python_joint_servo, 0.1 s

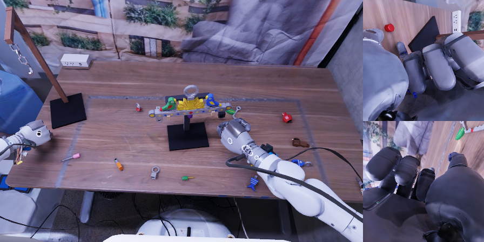R joints -63 -68 -26 -131 -108 2 13, 521 -150 167, 86 -26 -44, -43 -84 -33, 39, tips -52 -140 241, -48 -186 240, -19 -135 143, 4 -133 146, 21 -137 140. L joints 51 63 11 -58 113 -22 39, 510 646 30, 49 67 -56, 81 -59 2, 29, tips -81 147 216, -80 184 217, -35 141 113, -14 141 110, 7 145 107. Camera 30 10 881, 58 4 -81, 6 -100 0
right.servo_j([-1.093, -1.180, -0.453, -2.283, -1.892, 0.033, 0.226])
right.gripper.move(0.039)
right.move_thumb(-0.052, -0.140, 0.241)
right.move_index(-0.048, -0.186, 0.240)
right.move_middle(-0.019, -0.135, 0.143)
right.move_ring(0.004, -0.133, 0.146)
right.move_little(0.021, -0.137, 0.140)
left.servo_j([0.888, 1.104, 0.189, -1.018, 1.981, -0.388, 0.680])
left.gripper.move(0.029)
left.move_thumb(-0.081, 0.147, 0.216)
left.move_index(-0.080, 0.184, 0.217)
left.move_middle(-0.035, 0.141, 0.113)
left.move_ring(-0.014, 0.141, 0.110)
left.move_little(0.007, 0.145, 0.107)

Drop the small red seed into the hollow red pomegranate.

right.servo_j([-1.108, -1.134, -0.391, -2.253, -1.768, 0.047, 0.305])
right.gripper.move(0.043)
right.move_index(-0.048, -0.187, 0.240)
left.gripper.move(0.031)
left.move_ring(-0.014, 0.141, 0.109)
